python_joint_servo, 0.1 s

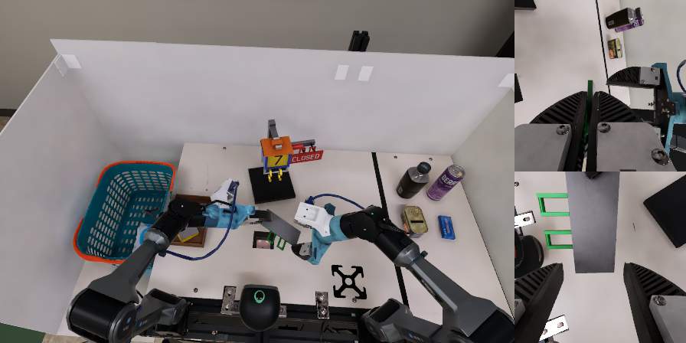R joints 35 66 -53 21 57 -42, 189 -66 177, 18 49 -85, 95 -32 1, 65. L joints -17 68 -40 -73 53 27, 223 32 204, 24 -86 -45, -16 -50 85, 5. Camera -142 44 952, 57 2 -82, 6 -100 1
right.servo_j([0.602, 1.152, -0.930, 0.361, 0.990, -0.738])
right.gripper.move(0.065)
left.servo_j([-0.302, 1.187, -0.704, -1.267, 0.919, 0.464])
left.gripper.move(0.005)

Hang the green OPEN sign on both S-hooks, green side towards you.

right.servo_j([0.574, 1.125, -0.977, 0.410, 1.027, -0.743])
right.gripper.move(0.073)
left.servo_j([-0.235, 1.216, -0.662, -1.278, 0.950, 0.490])
left.gripper.move(0.000)
